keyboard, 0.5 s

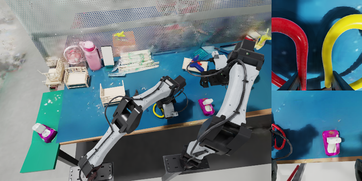R 330 580 438, -5 92 40, 99 1 11, 96. L 139 822 454, -2 99 15, -96 2 -27, 38. Camera 847, -2 83 56, 100 2 0

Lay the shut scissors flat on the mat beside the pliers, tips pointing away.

L> r2 w1 x38
